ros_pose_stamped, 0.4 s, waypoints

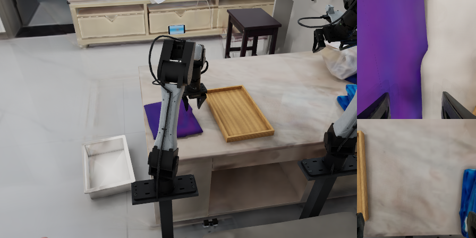R 275 -338 299, 48 0 -88, -1 -100 0, 98. L 363 129 36, -2 2 -100, 11 -99 -2, 50. Camera -625 332 789, 77 -11 -63, -15 -99 -1
right_pose: {position: {x: 0.2751, y: -0.3379, z: 0.2993}, orientation: {x: 0.969, y: -0.006, z: 0.246, w: 0.001}}
right_gripper: {position: 0.0982}
left_pose: {position: {x: 0.3630, y: 0.1292, z: 0.0361}, orientation: {x: -0.998, y: -0.055, z: 0.012, w: 0.008}}
left_gripper: {position: 0.0497}

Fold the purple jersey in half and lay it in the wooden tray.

left_pose: {position: {x: 0.3582, y: 0.1196, z: 0.0112}, orientation: {x: -0.999, y: -0.053, z: 0.010, w: 0.006}}
left_gripper: {position: 0.0490}
